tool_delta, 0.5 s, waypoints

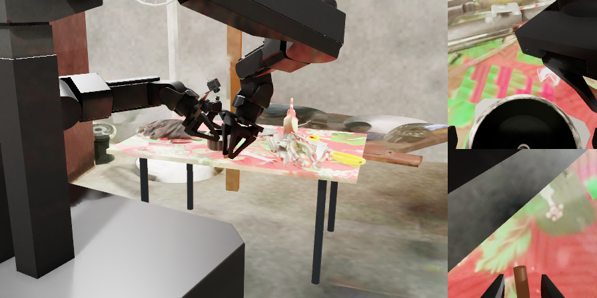R 17 347 1146, -39 90 -21, -48 0 88, 25. L -4 319 1233, 78 57 -27, -33 0 -95, 92. Camera 361, 0 28 96, 100 -1 0

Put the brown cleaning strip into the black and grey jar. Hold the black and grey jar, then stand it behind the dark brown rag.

R500500500500500500481 L499499500500500500481
